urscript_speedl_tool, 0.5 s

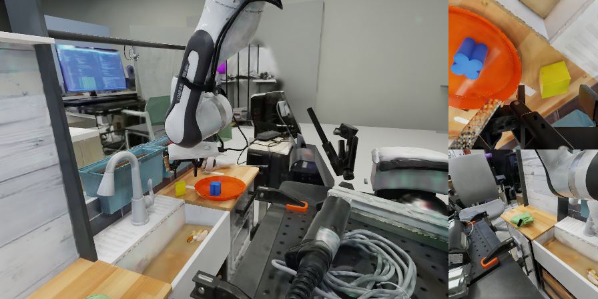R -130 323 793, -11 93 35, -96 0 -29, 63. Camera 518, 0 29 96, 100 0 0

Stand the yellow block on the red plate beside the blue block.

speedl(in_tool([0.000, 0.001, 0.001, 0.00, -0.01, 0.00]), a=5)
rq_move(77)
